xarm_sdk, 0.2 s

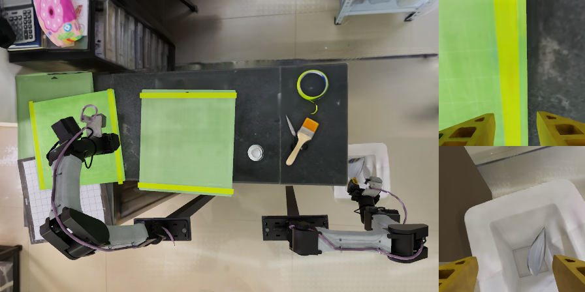R 96 -523 -345, 71 -8 -70, -23 -97 -13, 59. L 325 380 50, 16 0 -99, 6 -100 1, 32. Camera 289 -211 1055, -1 20 -98, -6 -98 -20
right.set_servo_cartesian([96.3, -522.5, -344.6, -169.9, -44.3, -20.4])
right.set_gripper_position(533)
left.set_servo_cartesian([325.1, 380.1, 50.1, 179.6, -8.9, 3.6])
left.set_gripper_position(284)

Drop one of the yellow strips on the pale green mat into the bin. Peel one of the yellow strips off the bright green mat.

right.set_servo_cartesian([114.6, -530.4, -262.2, -165.3, -46.6, -16.7])
right.set_gripper_position(545)
left.set_servo_cartesian([325.1, 380.1, 50.1, 179.6, -9.0, 3.5])
left.set_gripper_position(277)
